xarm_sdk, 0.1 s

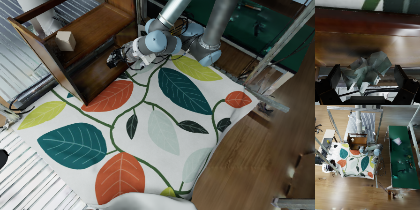R 369 -264 46, 8 -72 -69, 99 11 0, 87. Camera 774 312 756, -41 -26 -87, -61 79 5
arm.set_servo_cartesian([368.7, -263.9, 45.8, 179.7, 46.4, 96.3])
arm.set_gripper_position(846)

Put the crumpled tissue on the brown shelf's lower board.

arm.set_servo_cartesian([368.9, -258.7, 54.1, 179.6, 46.4, 96.2])
arm.set_gripper_position(849)
